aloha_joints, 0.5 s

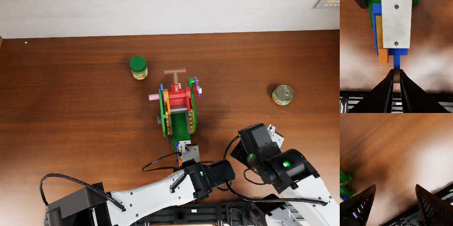R joints 22 55 39 -62 14 57, 176 -223 110, 30 -15 -94, -60 -80 -6, 79. L joints -73 97 61 -49 -14 -75, 131 -28 58, 24 0 -97, 7 -100 1, 12. Camera 67 31 785, 36 0 -93, -2 -100 -1
[-1.266, 1.697, 1.059, -0.861, -0.244, -1.314, 0.12, 0.381, 0.952, 0.686, -1.082, 0.251, 0.996, 0.81]

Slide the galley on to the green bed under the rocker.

[-1.234, 1.708, 1.054, -0.830, -0.284, -1.297, 0.00, 0.381, 0.952, 0.686, -1.082, 0.251, 0.996, 0.83]
